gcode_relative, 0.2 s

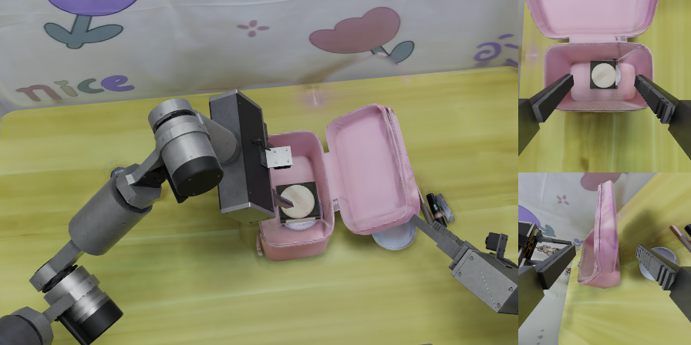R 276 -263 161, 76 52 -39, 1 -60 -80, 66. L 368 -59 162, 0 -43 -90, -100 0 0, 65. Camera 49 13 1178, 31 -4 -95, -11 -99 0

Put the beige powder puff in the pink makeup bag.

M2
